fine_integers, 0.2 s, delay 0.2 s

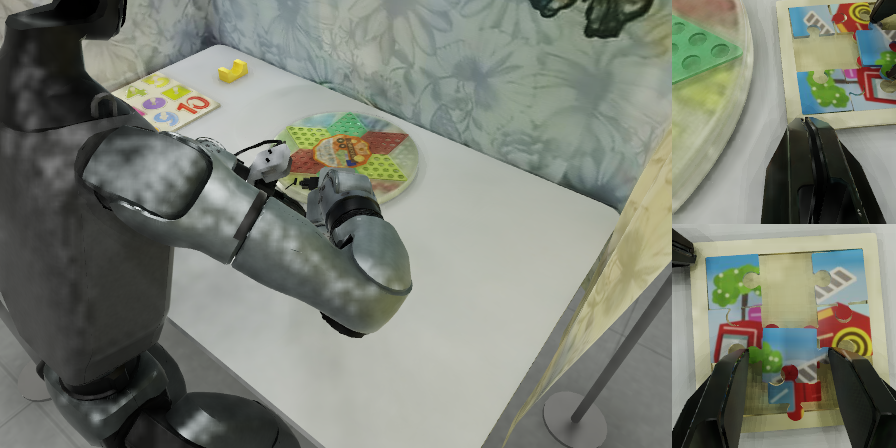R 261 -108 17, 43 30 -85, 57 -82 0, 42. L 273 -23 13, 45 -69 -56, -84 -54 -1, 0. Camera -156 -451 579, 55 46 -70, 64 -77 0
26066,-10776,1677,-27391,-8525,-7814,4156,27331,-2262,1346,21460,-11697,11377,0

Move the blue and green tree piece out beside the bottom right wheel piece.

26925,-10294,2114,-27182,-8466,-8183,4220,27022,-1893,673,21707,-11631,11081,0
